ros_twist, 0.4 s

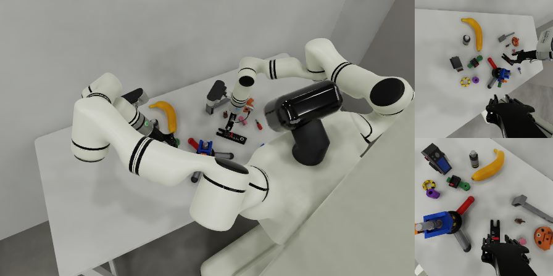R 393 -75 56, 10 7 -99, 60 -80 0, 46. L 326 205 209, -17 -41 -90, -33 -84 44, 27. Camera -176 348 1035, 48 -27 -83, -49 -87 0

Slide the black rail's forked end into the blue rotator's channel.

right_twist: {linear: {x: 0.002, y: 0.000, z: -0.016}, angular: {x: 0.00, y: 0.00, z: 0.00}}
right_gripper: {position: 0.047}
left_twist: {linear: {x: 0.007, y: 0.008, z: 0.009}, angular: {x: 0.10, y: -0.06, z: -0.01}}
left_gripper: {position: 0.027}
